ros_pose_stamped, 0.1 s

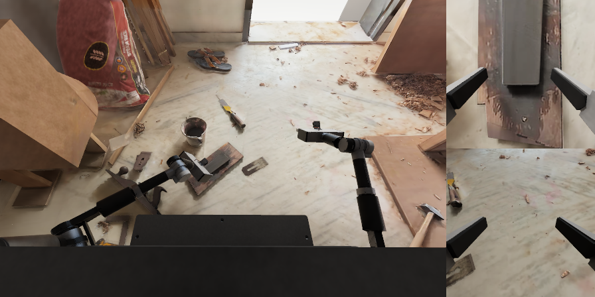R 696 -408 201, 71 1 -70, 0 -100 -2, 82. L 554 85 52, 29 -33 -90, -74 -67 0, 75. Base. Camera 147 1 954, 51 -1 -86, 0 -100 1
right_pose: {position: {x: 0.6956, y: -0.4084, z: 0.2007}, orientation: {x: -0.922, y: 0.001, z: -0.387, w: 0.008}}
right_gripper: {position: 0.0820}
left_pose: {position: {x: 0.5538, y: 0.0845, z: 0.0523}, orientation: {x: 0.890, y: -0.397, z: 0.206, w: 0.091}}
left_gripper: {position: 0.0754}
base: {forward: 0.0000, left: 0.0000, turn_left: 0.000}

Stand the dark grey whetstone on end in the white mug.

right_pose: {position: {x: 0.6957, y: -0.4083, z: 0.2008}, orientation: {x: -0.922, y: 0.001, z: -0.388, w: 0.008}}
right_gripper: {position: 0.0810}
left_pose: {position: {x: 0.5537, y: 0.0844, z: 0.0494}, orientation: {x: 0.889, y: -0.398, z: 0.206, w: 0.091}}
left_gripper: {position: 0.0737}
